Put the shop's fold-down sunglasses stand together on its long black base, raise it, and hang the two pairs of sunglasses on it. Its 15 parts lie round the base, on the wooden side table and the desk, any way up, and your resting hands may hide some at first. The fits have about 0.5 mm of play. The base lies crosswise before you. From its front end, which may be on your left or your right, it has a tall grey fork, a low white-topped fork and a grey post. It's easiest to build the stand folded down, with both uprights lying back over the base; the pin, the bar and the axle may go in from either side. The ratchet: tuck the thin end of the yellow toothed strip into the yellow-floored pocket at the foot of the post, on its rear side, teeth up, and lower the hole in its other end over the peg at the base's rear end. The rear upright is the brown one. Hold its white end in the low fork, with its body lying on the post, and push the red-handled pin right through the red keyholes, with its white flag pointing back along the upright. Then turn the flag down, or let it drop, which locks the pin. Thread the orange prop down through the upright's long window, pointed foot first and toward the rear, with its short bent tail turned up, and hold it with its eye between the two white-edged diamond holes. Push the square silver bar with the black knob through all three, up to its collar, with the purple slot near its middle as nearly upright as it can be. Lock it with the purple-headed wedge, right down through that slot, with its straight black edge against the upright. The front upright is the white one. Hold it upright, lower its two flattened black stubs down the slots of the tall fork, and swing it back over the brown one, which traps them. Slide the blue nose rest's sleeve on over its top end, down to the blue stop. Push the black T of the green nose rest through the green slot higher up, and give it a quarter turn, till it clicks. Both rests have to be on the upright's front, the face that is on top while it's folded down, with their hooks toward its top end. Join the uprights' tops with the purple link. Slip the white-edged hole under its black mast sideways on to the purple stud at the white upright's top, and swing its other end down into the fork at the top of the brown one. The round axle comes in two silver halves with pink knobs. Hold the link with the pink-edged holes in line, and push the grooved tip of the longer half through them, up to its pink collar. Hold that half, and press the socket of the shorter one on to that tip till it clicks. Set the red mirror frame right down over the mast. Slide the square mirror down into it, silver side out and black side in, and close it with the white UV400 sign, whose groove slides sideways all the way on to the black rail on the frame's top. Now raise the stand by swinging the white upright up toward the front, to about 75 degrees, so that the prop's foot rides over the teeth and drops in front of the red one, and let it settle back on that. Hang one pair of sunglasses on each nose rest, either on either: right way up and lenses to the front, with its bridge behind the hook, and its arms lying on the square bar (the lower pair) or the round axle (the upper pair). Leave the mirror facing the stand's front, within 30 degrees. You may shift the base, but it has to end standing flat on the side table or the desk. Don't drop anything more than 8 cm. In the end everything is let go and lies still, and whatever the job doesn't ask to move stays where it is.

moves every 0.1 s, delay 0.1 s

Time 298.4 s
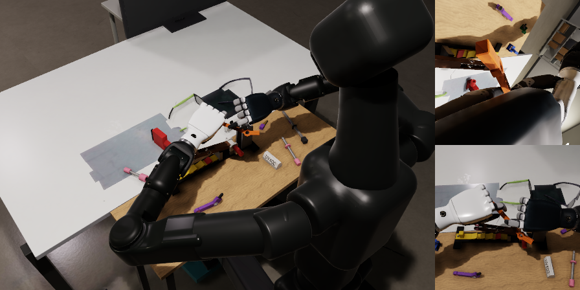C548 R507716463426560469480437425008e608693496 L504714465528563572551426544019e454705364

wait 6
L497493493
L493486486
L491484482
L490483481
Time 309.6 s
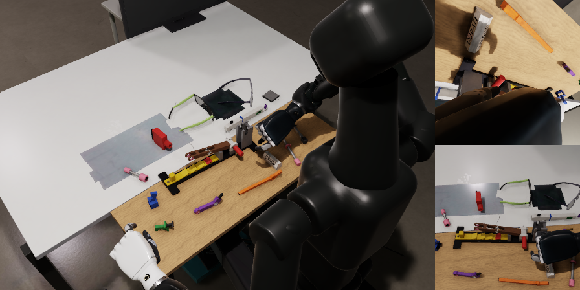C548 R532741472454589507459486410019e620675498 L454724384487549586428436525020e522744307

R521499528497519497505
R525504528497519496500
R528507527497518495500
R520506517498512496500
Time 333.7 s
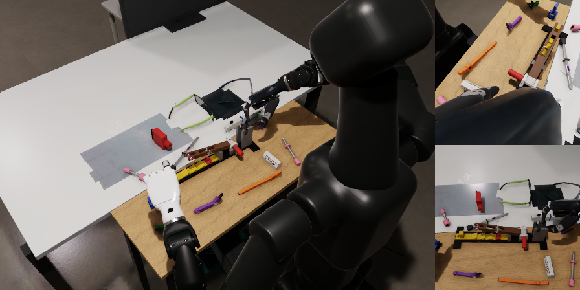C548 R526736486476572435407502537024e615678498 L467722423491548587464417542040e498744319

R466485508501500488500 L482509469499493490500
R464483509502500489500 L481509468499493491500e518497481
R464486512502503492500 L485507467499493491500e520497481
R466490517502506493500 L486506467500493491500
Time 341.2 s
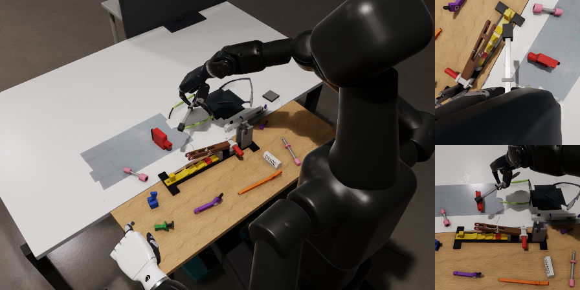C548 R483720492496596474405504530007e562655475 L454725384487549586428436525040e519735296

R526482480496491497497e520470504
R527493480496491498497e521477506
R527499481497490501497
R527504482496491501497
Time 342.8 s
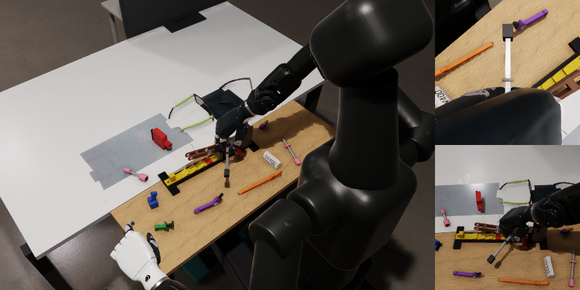C548 R509750463503589455400503499007e575661486 L454725384487549586428436525041e519735296

R505528475496498500497e488519496
R504524479497499501497e488515494
R503520481497498501497
R502515485497498501497
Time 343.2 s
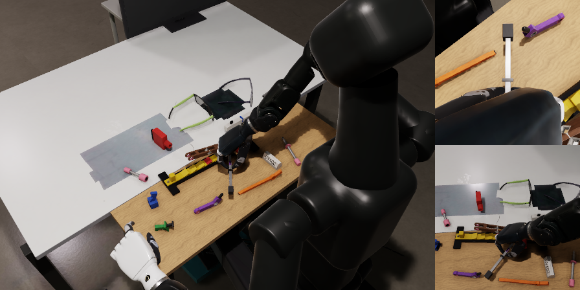C548 R511760455504587452400502495007e571669485 L454725384487549586428436525041e519735296

R501512488
R501509491e492504495
R499508494e491502494
R500508497
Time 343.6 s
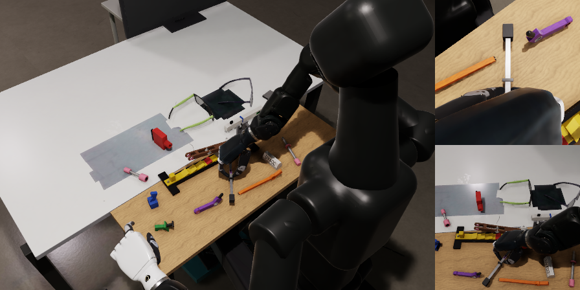C548 R512764452505587451400502494007e569672484 L454725384487549586428436525041e519735296

R498506498
R497506499
R498507499
R499506499
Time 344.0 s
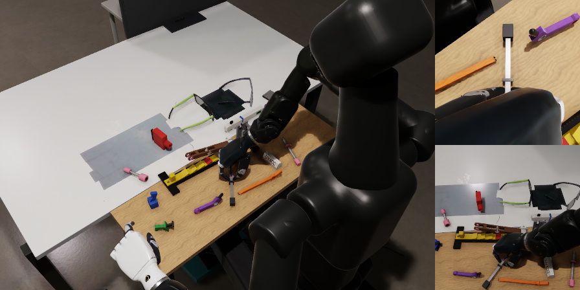C548 R512766451505587451400502494007e568673483 L454725384487549586428436525041e519735296

R499503499
Re496498497
R498499500e496497497
hold
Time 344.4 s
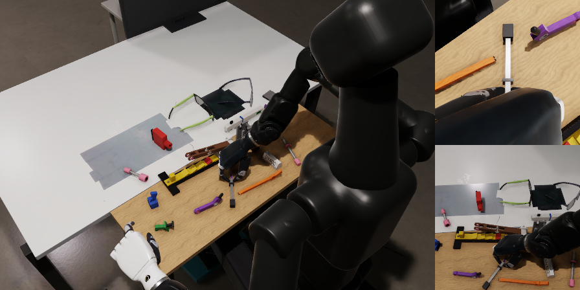C548 R512767451504587451400502494007e567674483 L454725384487549586428436525041e519735296

hold
hold
hold
hold
hold
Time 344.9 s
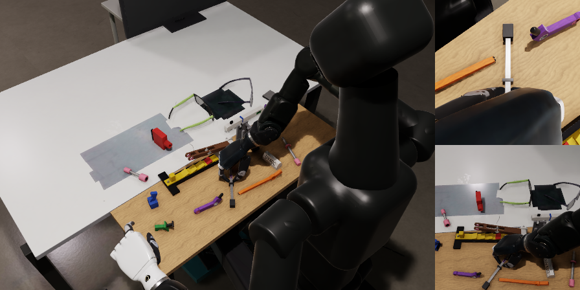C548 R511767451504587451400501494007e567673482 L454725384487549586428436525041e519735296

R500500500499500500519
R500500500499500500519
R500500501500500500509
hold
hold
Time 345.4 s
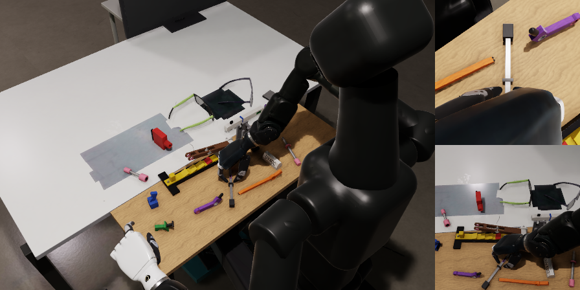C548 R511767451504587450400501494015e567673482 L454725384487549586428436525041e519735296

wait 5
R500493502
R500485504
R500481507
R499480508
R499487505
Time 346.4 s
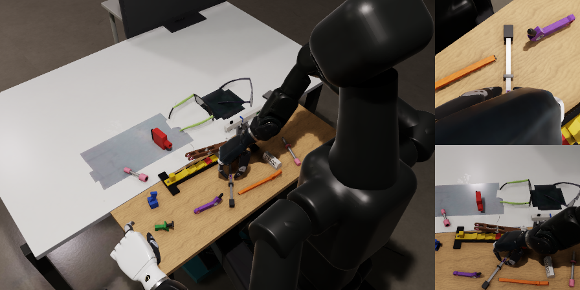C548 R511762453504587451400501494015e568670483 L454725384487549586428436525041e519735296

R499493502
R500498499
R501499498
R501499499
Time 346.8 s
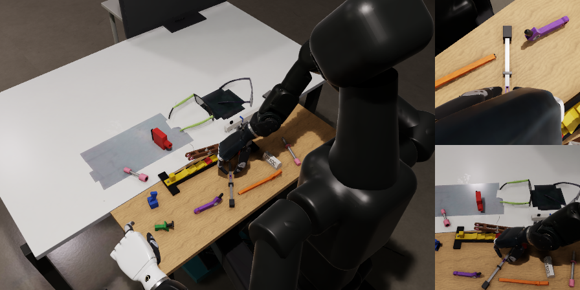C548 R511761454503587451400501494015e569668483 L454725384487549586428436525041e519735296

hold
hold
hold
R500499498499500500500e501501500
R499499493497500500500e502504502
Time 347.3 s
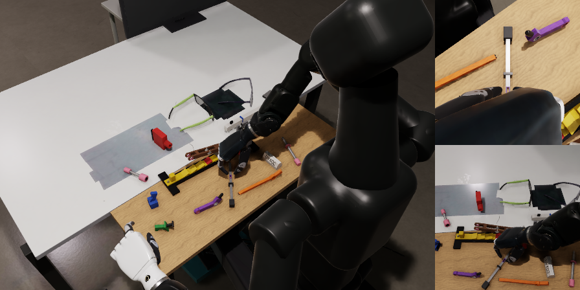C548 R511760453504587450400501494015e569668483 L454725384487549586428436525041e519735296

R499499487495499501500e503508503
R499500480493498502500e505513504
R500500474490498502500e507518506
R499497470488498503500e510523507
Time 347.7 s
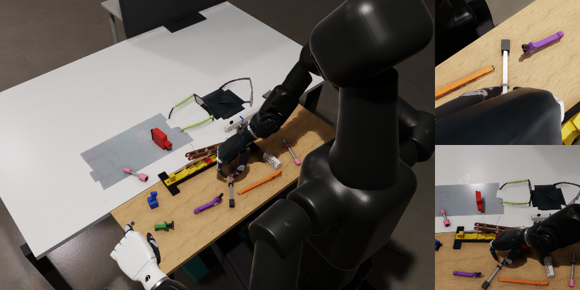C548 R510758445502581441400497492015e571673485 L454725384487549586428436525041e519735296

R498494468486498504500e512526508
R497490466485498505500e514530508
R497486466484499506500e517533508
R497481469483499507500e520536507
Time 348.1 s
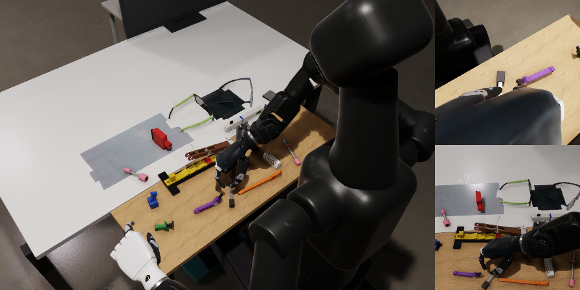C548 R507752431499567426401487490015e577683488 L454725384487549586428436525041e519735296

R497477474483500508500e523539506
R496473480483501509500e525541504
R497470486483503510500e528542502
R497468495484504511500e530543500
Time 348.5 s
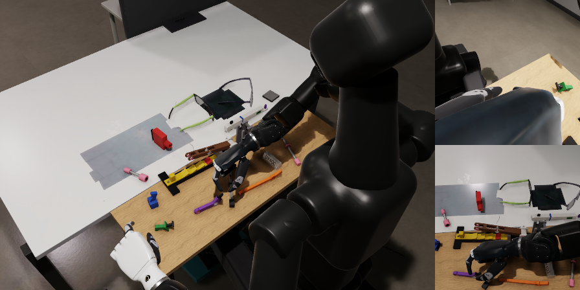C548 R505741423492551414404474494015e584695489 L454725384487549586428436525041e519735296

R499468504485505512500e533544497
R501468514486508513500e536544495
R505470522488510513500e539543492
R509472531490511512500e541541489
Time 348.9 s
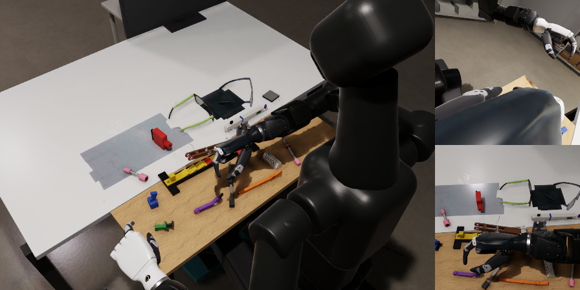C548 R504724428475531408412454509015e598712487 L454725384487549586428436525041e519735296

R512476540491513511500e543540486
R517480547493515511500e544537483
R522486551496516510500e546535480
R528491554498518508500e546532478
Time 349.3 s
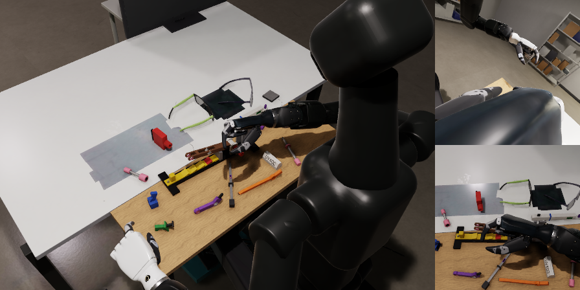C548 R509714443457521412422443525015e612724482 L454725384487549586428436525041e519735296

R533496557499519506500e547528476
R539502557500520504500e547525474
R543506557502521503500e547521472
R548509554504520501500e546518471
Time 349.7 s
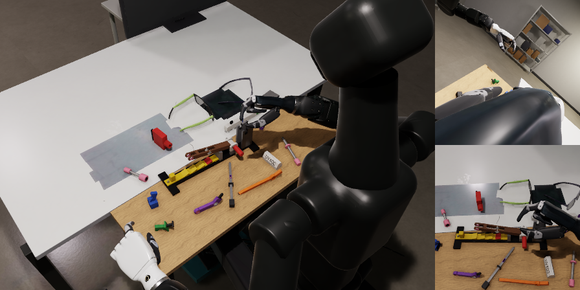C548 R522711466434517427437435542015e628733474 L454725384487549586428436525041e519735296

R551512551504520498500e544514470
R554513548505521497500e542510470
R555514543505520495500e541507470
R556514538505519494500e538504471
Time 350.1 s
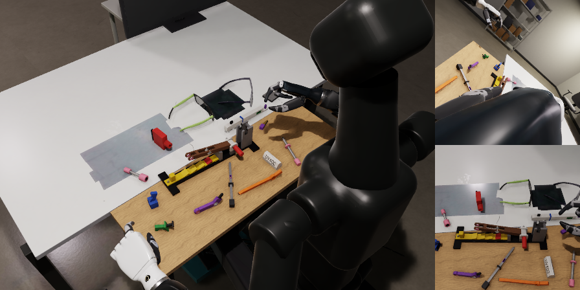C548 R542713486418524449448432552015e643737464 L454725384487549586428436525041e519735296

R556513534506518493500e535502472
R555512529506516492500e533499473
R552511524505515492500e530498475
R548510520505514492500e527496477
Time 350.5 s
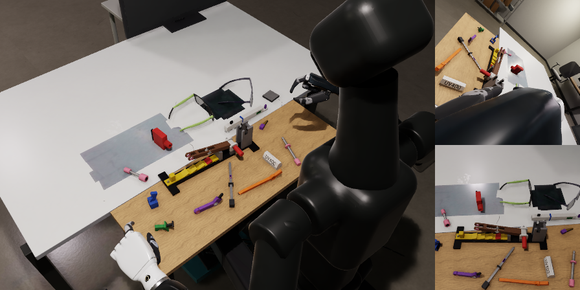C548 R562716499411535471454431556015e655737454 L454725384487549586428436525041e519735296

R544509516505512492500e523496479
R539507513504511492500e520495482
R533505511503509493500e517495485
R527504508502507494500e513496488
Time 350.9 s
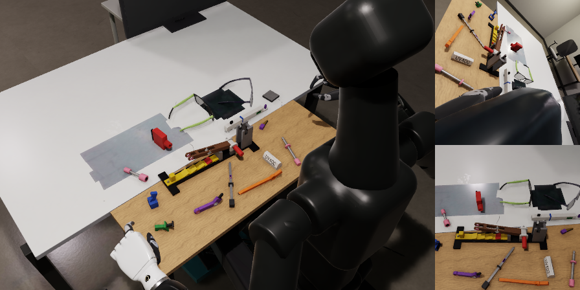C548 R577717505412545486456431558015e663736448 L454725384487549586428436525041e519735296

R520504506502506496500e510497491
R512503503501504497500e506498493
R506503501e503499497
R503501501
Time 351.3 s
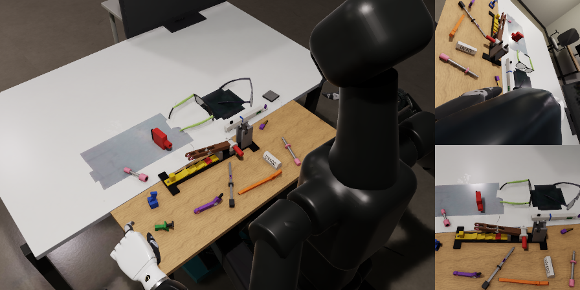C548 R582717506413549491456432559015e666735446 L454725384487549586428436525041e519735296

R502502501
R501502501
R501502501
R501502501
R501502501
hold
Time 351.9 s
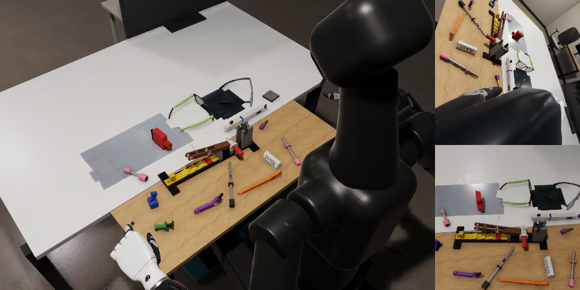C548 R583718506413549492456432559015e666735446 L454725384487549586428436525041e519735296

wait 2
L499500500500500500492
L500500500500500500492
L500500500
hold
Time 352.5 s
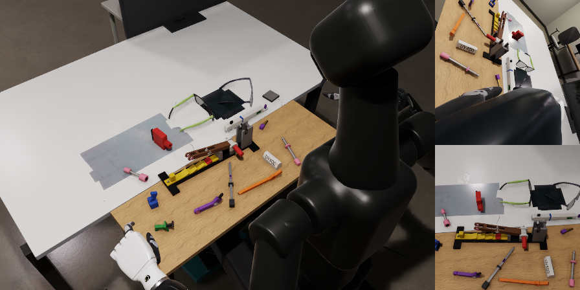C548 R583718506413549492456432559015e666735445 L454725384487549586427436525038e519735297

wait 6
L501498505500501502500e496500501
L505493519499505507500e485499503
L511486537498511515500e468498507
L520476553497517523500e452494511
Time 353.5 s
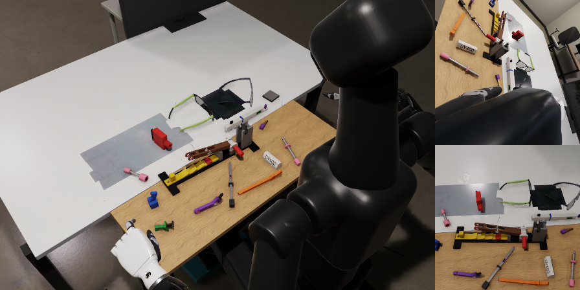C548 R583718506413549492456432559016e666735445 L456722392487549586438428532038e511734299

L531470561497522529500e441489515
L542466562498525533500e436482518
L550467554500526535500e436476520
L554471544501526535500e440471520
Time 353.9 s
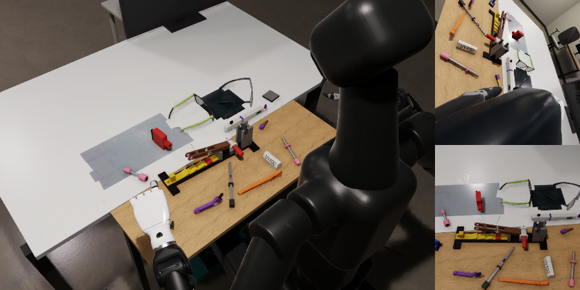C548 R583718506413549492456432559016e666735445 L470713412491547588480413545038e494730303

L553478532501524532500e447468518
L547484520501521528500e456469516
L537489511500516522500e468473512
L523494505500510514500e480481507
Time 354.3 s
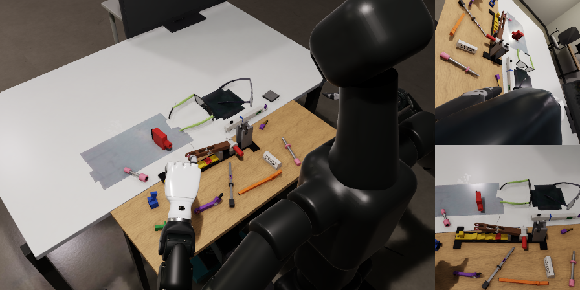C548 R583718506413549492456432559016e666735445 L488707421499544590528414543038e477721309

L510497502500505506500e490490503
L503499501
hold
hold
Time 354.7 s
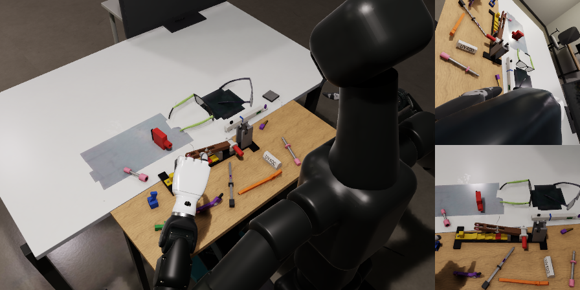C548 R583718506413549492456432559016e666735445 L490706421500543590532415541038e474718310

hold
hold
hold
L501501500500501501500e499499500
L503505502500501504500e499500502
